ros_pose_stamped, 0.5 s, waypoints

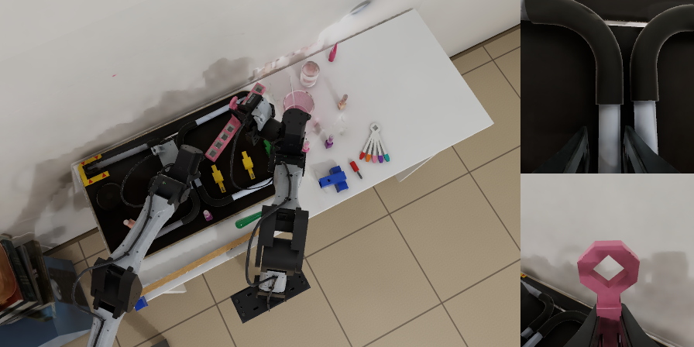R 444 -372 212, 87 49 -11, 49 -87 1, 14. L 435 -174 32, 56 -7 -83, 0 -100 9, 29. Camera 15 -224 1249, 23 -12 -97, -45 -89 0
right_pose: {position: {x: 0.4445, y: -0.3723, z: 0.2118}, orientation: {x: -0.719, y: -0.191, z: -0.647, w: 0.167}}
right_gripper: {position: 0.0140}
left_pose: {position: {x: 0.4349, y: -0.1737, z: 0.0316}, orientation: {x: 0.956, y: 0.013, z: 0.292, w: 0.042}}
left_gripper: {position: 0.0286}

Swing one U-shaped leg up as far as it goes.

right_pose: {position: {x: 0.4445, y: -0.3723, z: 0.2118}, orientation: {x: -0.720, y: -0.190, z: -0.647, w: 0.167}}
right_gripper: {position: 0.0000}
left_pose: {position: {x: 0.4407, y: -0.1747, z: 0.0293}, orientation: {x: 0.955, y: 0.009, z: 0.292, w: 0.049}}
left_gripper: {position: 0.0277}
